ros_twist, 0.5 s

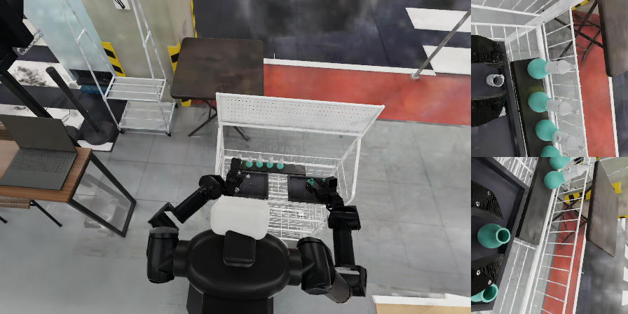R 504 -393 69, 77 26 -58, 33 -95 1, 49. L 531 16 72, 68 -13 -73, -20 -98 0, 33. Camera -101 12 1335, 50 2 -87, 7 -100 2

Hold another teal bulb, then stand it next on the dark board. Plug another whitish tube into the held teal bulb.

right_twist: {linear: {x: -0.002, y: -0.003, z: -0.017}, angular: {x: 0.00, y: 0.00, z: 0.00}}
right_gripper: {position: 0.009}
left_twist: {linear: {x: -0.001, y: 0.001, z: -0.013}, angular: {x: 0.01, y: 0.01, z: 0.02}}
left_gripper: {position: 0.000}
